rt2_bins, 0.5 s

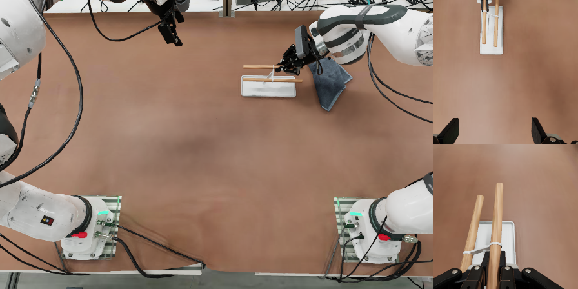R 579 -206 128, 2 71 -70, 100 -2 1, 16. L 525 151 383, -1 -29 -96, -100 3 0, 88. Camera -54 27 1029, 32 2 -95, 1 -100 -1

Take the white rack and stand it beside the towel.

0 127 128 128 129 128 128 141 128 128 128 128 128 128 1
